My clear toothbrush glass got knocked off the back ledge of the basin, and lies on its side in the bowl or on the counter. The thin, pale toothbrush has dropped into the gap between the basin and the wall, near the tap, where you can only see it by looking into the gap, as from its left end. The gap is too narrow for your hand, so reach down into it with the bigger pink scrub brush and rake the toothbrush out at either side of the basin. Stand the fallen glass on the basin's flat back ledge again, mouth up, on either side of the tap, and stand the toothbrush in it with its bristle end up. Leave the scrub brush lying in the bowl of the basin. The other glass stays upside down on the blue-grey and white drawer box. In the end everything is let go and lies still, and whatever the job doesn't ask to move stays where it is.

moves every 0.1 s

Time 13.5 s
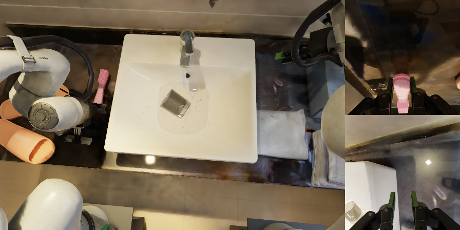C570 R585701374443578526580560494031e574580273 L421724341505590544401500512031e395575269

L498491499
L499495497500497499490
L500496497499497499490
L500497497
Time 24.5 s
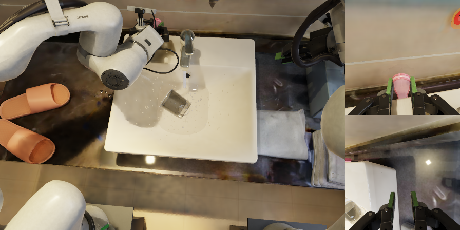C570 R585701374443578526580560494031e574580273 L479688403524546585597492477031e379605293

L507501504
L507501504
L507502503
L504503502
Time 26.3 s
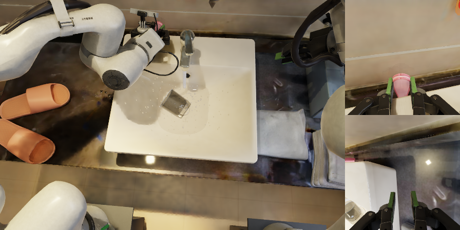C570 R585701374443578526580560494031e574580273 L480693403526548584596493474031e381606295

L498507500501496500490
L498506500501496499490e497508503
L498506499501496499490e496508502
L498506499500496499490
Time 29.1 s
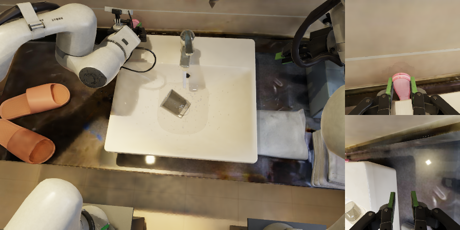C570 R585701374443578526580560494031e574580273 L458694406519549585598495481032e371608287

L456498496495501505490e490488479
L455498496495500505490e489490480
L455498494495499504490
L456498492496497504490
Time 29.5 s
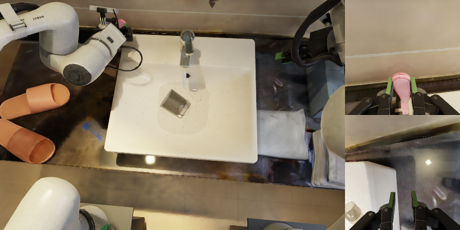C570 R585701374443578526580560494031e574580273 L445694407516551584599496484032e367607282

L458498488498494504490
L460497484500490504490e487491474
L461497479501487504490e488490472
L461497475502484504490
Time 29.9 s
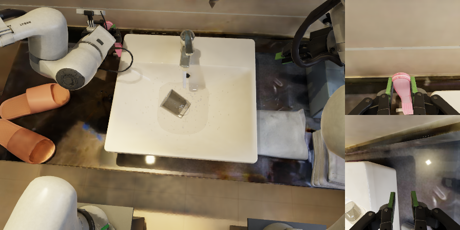C570 R585701374443578526580560494031e574580273 L435694405508551586600498492032e363607277

L463497472503482503490
L464497470503482502490
L467497467503481502490
L467497465502480503490
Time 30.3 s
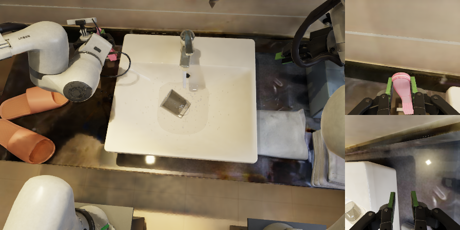C570 R585701374443578526580560494031e574580273 L425694398490548587599498513032e360606270

L476497472501486503490
L479494472499486503490
L479493473498485503490e520463489
L480492475498486503490e522462490
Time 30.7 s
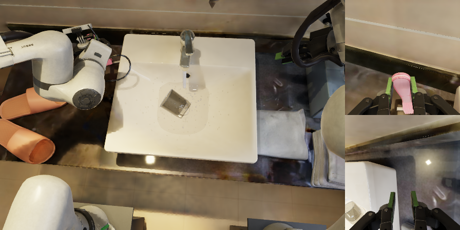C570 R585701374443578526580560494031e574580273 L420694392477547585596497527032e360604267

L484479480499490503490
L488466485500493504490
L490468490500496503490
L491476493500497504490
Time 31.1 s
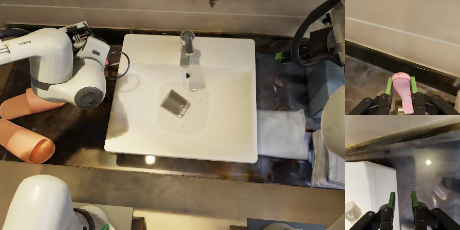C570 R585701374443578526580560494031e574580273 L418689389472548583594497534032e362599265

L493487494500499504490
L496492495499499503490
L497492496
L497492497
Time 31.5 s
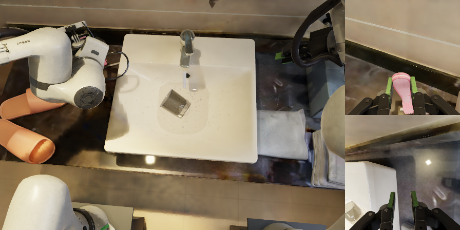C570 R585701374443578526580560494031e574580273 L418688388471548583594498535032e363597263

L497491498
L498493498
L499496499
hold
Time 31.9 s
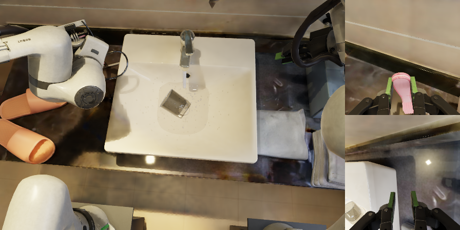C570 R585701374443578526580560494031e574580273 L417685387468547582594501535032e365593262

hold
hold
hold
hold
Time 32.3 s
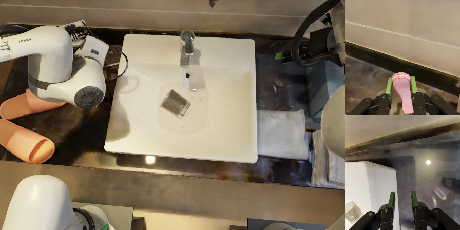C570 R585701374443578526580560494031e574580273 L417685387469547583594501535032e366592262

hold
hold
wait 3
R498493488 L496499497497498496490
R497485475500499499500 L492497492493496493490
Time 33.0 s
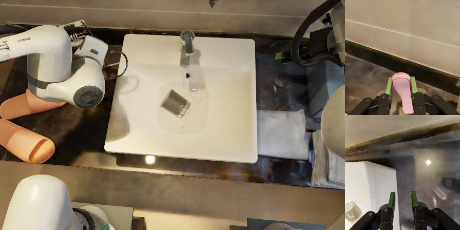C570 R585701373443578526580560494031e574579273 L416686386469549581593499536032e366592261

R495477462 L488493489490494490490
R495478464 L490492492492496493490
R487477461500498496507 L489492490491496493490
R478479459500496492507 L489493488489495492490
